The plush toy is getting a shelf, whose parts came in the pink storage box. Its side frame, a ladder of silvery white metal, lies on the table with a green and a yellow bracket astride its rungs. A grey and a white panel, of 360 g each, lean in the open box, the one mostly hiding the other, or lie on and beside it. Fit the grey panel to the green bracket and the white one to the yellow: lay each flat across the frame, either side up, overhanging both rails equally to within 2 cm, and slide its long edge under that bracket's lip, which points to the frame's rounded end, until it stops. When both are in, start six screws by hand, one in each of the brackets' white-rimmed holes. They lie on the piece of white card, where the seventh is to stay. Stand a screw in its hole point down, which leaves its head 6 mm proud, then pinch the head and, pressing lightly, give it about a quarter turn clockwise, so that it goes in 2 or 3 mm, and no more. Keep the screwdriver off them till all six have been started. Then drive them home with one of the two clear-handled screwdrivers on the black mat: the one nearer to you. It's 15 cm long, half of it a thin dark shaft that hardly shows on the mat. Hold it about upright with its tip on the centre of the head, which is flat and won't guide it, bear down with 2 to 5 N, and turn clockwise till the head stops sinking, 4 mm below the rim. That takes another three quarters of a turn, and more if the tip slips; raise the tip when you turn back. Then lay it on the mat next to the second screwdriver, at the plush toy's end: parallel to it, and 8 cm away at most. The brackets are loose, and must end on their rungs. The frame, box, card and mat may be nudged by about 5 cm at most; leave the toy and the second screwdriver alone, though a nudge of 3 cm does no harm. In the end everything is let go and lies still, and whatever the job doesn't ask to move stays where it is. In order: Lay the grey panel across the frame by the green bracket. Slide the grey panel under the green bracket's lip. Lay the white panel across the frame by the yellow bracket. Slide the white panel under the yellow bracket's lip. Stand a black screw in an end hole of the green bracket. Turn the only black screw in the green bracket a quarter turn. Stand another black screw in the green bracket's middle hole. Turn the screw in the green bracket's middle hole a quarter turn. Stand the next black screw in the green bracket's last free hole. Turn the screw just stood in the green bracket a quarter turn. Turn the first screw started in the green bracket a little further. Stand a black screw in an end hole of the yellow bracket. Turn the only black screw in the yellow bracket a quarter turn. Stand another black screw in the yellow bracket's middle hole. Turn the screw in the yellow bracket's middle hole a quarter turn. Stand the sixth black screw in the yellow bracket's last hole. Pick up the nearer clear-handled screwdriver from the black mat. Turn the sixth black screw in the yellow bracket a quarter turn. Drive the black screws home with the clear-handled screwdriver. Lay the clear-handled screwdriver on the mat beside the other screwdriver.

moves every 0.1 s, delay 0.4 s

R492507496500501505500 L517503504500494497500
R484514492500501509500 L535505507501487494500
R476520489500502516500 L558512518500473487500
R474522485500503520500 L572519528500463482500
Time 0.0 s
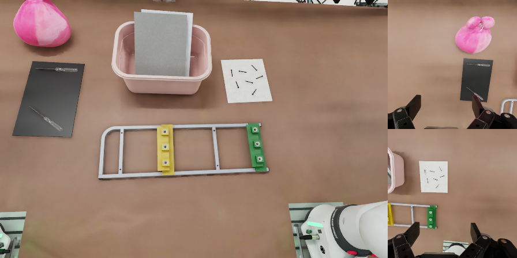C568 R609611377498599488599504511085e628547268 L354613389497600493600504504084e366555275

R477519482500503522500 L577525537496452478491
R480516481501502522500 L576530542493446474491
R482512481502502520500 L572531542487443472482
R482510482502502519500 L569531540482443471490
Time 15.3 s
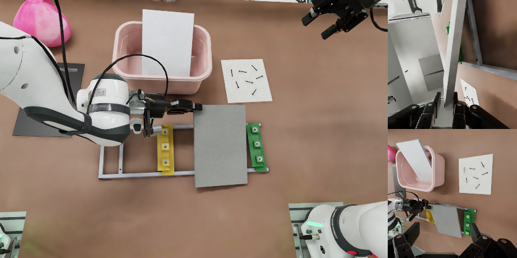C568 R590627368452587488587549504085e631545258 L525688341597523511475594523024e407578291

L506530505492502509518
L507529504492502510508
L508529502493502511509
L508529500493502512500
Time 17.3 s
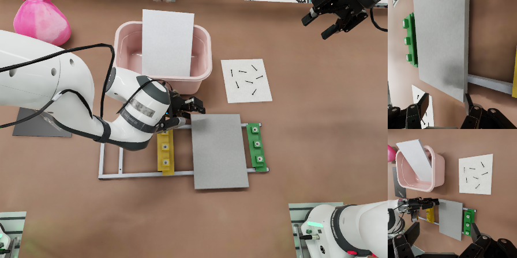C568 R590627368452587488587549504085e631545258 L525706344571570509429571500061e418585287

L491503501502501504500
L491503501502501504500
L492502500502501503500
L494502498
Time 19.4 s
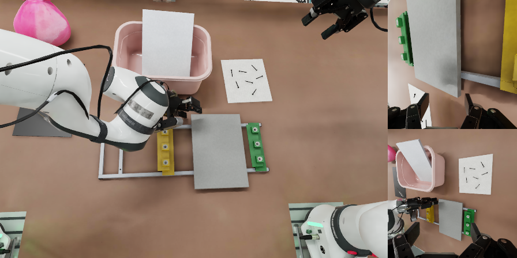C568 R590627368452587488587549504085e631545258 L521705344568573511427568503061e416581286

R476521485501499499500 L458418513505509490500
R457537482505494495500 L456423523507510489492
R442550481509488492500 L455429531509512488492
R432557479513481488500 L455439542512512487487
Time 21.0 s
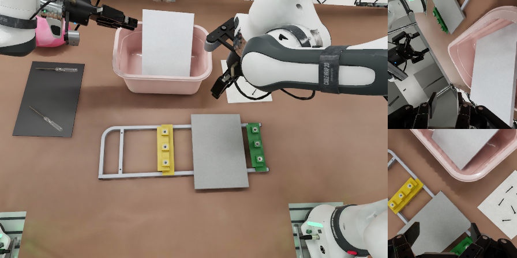C568 R537671343488599497557510581085e615548267 L471651392594532506470580552036e380566290

R471559441502467495500 L505537553504502498500
R478556449501473496500 L511529541504502499500
R483553456501478497500 L513524533503502499500
R489547469500486498500 L517517524502503498500
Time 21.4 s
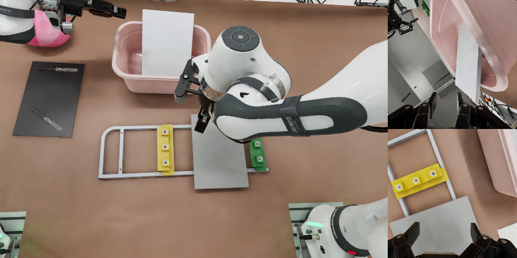C568 R525685328494600499526503597085e609551272 L463662409596526505476579557036e378580305

R494543479500492499500 L522513517501504497500
R498530490500496499500 L523511513500504497500
R499519497 L522510511500503497500
R499510500 L517508511500502498500
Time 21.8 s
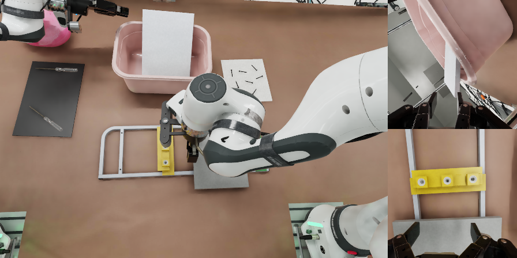C568 R518700312499600500498500600085e600555277 L463670419597524505477577559036e378593313

R498505501 L512507510
R497505501 L508505509
R498505500 L507504508
R499505499 L507504507
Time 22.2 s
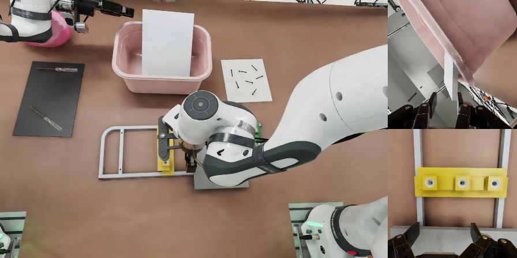C568 R517708308501600499494501600085e596558280 L468672420598521503482577561036e379599315

R499505499 L507505507
R499504499 L506504507
R500503500 L504501508
L502498507
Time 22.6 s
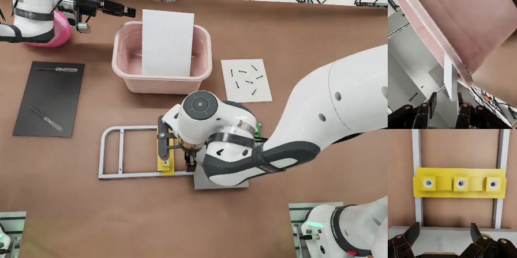C568 R517708308501600500493500600085e595559280 L469672421598520502482578561036e380601316

L500496505
L498496503
L498497500
L499499499
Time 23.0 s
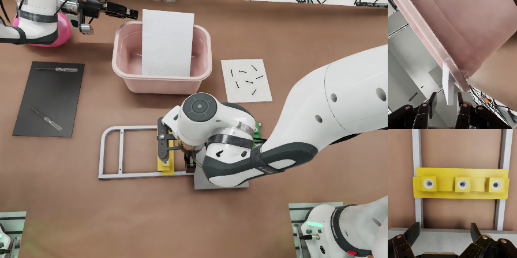C568 R517709308501600500493500600085e595559280 L470674421598520502483578560036e381604317

L499500498
L500500498
L500500498
L499500498
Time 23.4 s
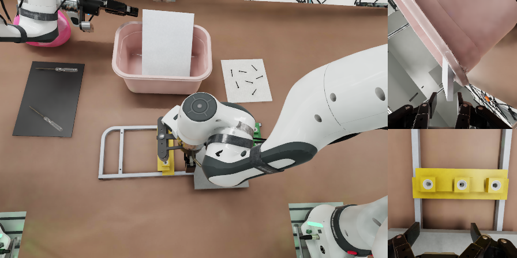C568 R517709308500600500493500600085e595559280 L470673423598520502483578561036e381605317

L499500498
L499500498
L499499498
L499499498
L499499498
R501507500 L499499498
R501514501 L499499498
R501517501 L499498499
R500518501 L499498499
R499516500
R498513500
R500508501
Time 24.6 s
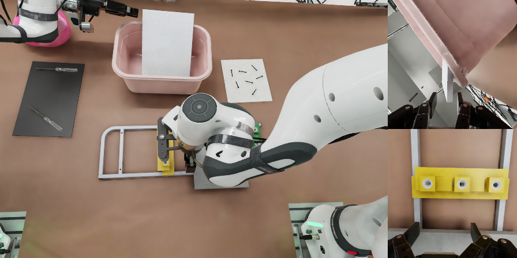C568 R517710308501600500493500600085e594560281 L470674423598520501483578561036e381605317

R502506501
R504503502
R506502502
R510502502
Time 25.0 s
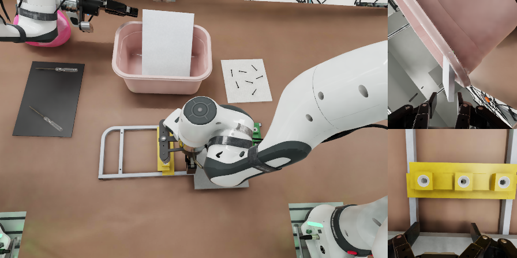C568 R518714308501600500493501600085e593562283 L470673422598521501483578560036e381604317

R514502503
R517502503
R521501504
R523500504
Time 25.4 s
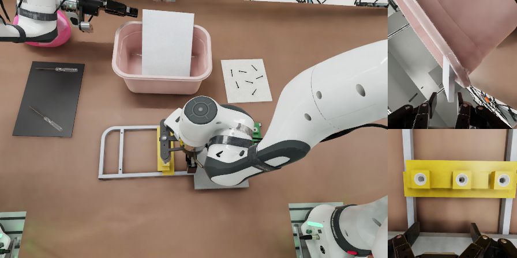C568 R519715309501600500493500600085e592562283 L470673422598521501483578560036e381604317

R524498505
R523497504
R522495503
R520494502
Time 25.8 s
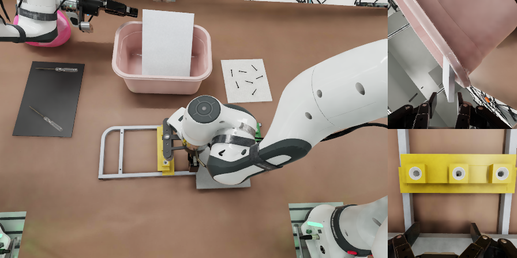C568 R521716310501600499495501600085e593562284 L470673422598521501483578560036e381604317

R520493501501497501500
R519492501501497501500 L506501501
R520492500 L511502501500501498500
R518492500 L516503501
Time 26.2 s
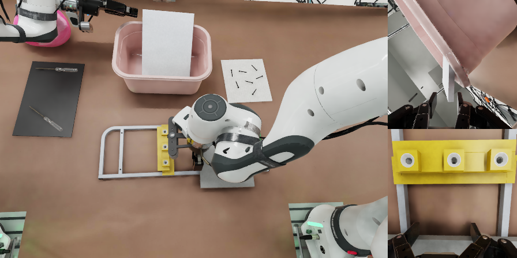C568 R524717312501600499496501600085e594562285 L470673422598521502483578560036e381604317

R515492499 L520505501500502497500
R514493499 L523506503500502497500
R513494499 L524507505500502497500
R505493499 L523506506501502497500
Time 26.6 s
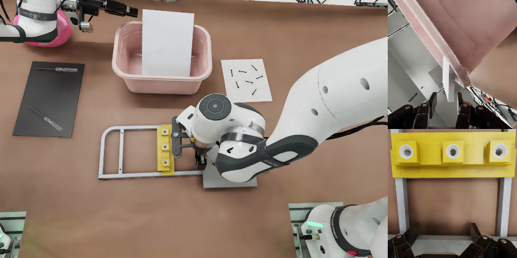C568 R526717312500600499495501600085e595561285 L470673422598520501483578560036e381604317

R496493499 L521506507500502497500
R490487499 L518505507
R487482498 L516504506
R486471497 L512502506
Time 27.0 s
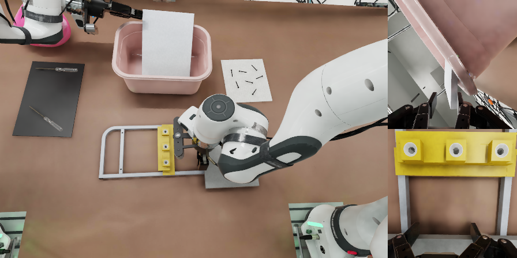C568 R528716312500600500493500600085e596560284 L475674421598519500485578561036e383606317

R486461497 L509501505
R487467498 L508501505
R489477498 L507501505
R491490497 L507501505
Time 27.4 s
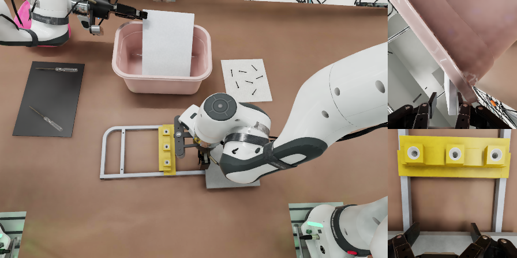C568 R527712312500600501493499600085e598558281 L479675421598518499487578562036e384609318

R492499495 L507502505
R493502495497501500500 L506501504
R492502495497501500500 L505500504
R492502496 L502497503
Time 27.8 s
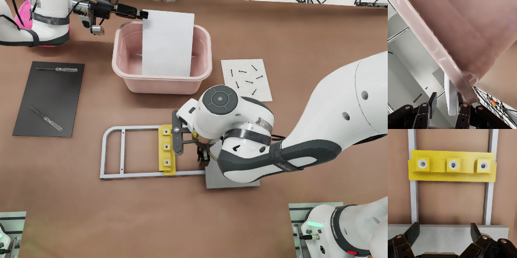C568 R526703313500600503492497600085e602555277 L479675421598517499487578562036e384610318

R492502497 L500496502
R493502500 L499496500
R494502501 L499497499
R495503502 L499499498
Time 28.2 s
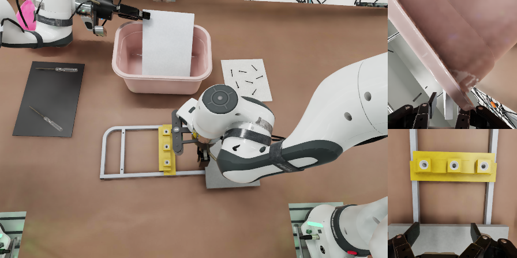C568 R526703312500600501493499600085e602554276 L481676422599517499488579560036e385613318

R497503501 L498500497
R498502501 L498501498
R500501500 L498500498
L498500498
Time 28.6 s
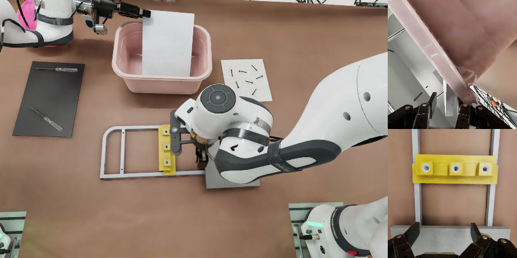C568 R525703311500600501493499600085e602555276 L481675423599516499488579561036e385614318

L498500499
R501499501 L498500499
R501499501 L498500499
R501499501 L498500499
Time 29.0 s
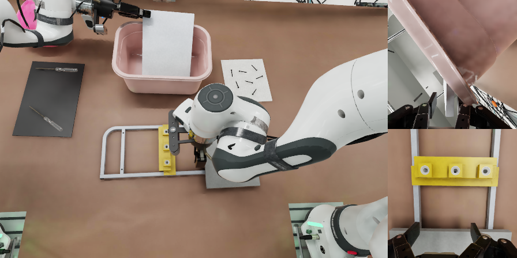C568 R524704311500600500493500600085e601555277 L481675423599516498488578561036e385614318

R501499501 L498500499
R501499501
R501499501
R501499501
R501499501
R501499501
R501499501
R501499501
R508483507500503501500 L500499499501500500464
R514468513500507502500 L501499499500500500464
R523453530499517504489 L501499499501500500466
R530443544498525506489 L501499499501500500480
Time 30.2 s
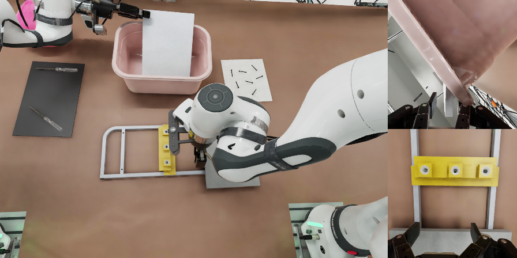C568 R524704311500600500493500600085e601555277 L480676423599516498488579561036e385614318

R538440553497534507482 L500500501501499500485
R543442557496540508492 L500500502501499500485
R548444554495546507486 L505494501502501501486
R548446551493549507493 L510488500503504501490
